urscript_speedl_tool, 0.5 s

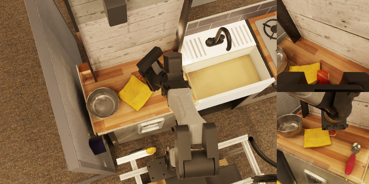R 36 1033 380, -57 65 50, 68 3 73, 21. Camera 1088, 0 95 30, 100 0 0

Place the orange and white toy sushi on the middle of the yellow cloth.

speedl(in_tool([-0.003, 0.001, 0.001, 0.00, 0.00, 0.00]), a=5)
rq_move(210)
